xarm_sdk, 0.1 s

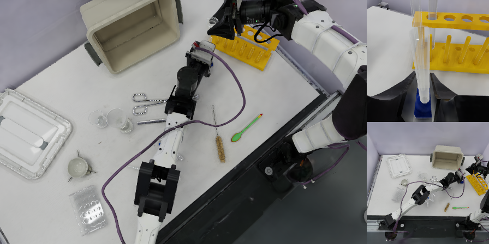R 430 -327 211, 71 62 -34, -66 75 0, 33. L 427 -324 81, 44 -90 -3, -90 -44 1, 15. Camera 149 5 791, 19 -15 -97, -64 -77 -1
right.set_servo_cartesian([429.7, -327.2, 210.8, 179.6, 70.2, -139.3])
right.set_gripper_position(302)
left.set_servo_cartesian([427.2, -323.9, 81.4, 166.8, -88.4, -51.0])
left.set_gripper_position(134)

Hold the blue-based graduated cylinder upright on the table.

right.set_servo_cartesian([430.7, -328.2, 183.5, 181.7, 70.9, -137.3])
right.set_gripper_position(157)
left.set_gripper_position(0)
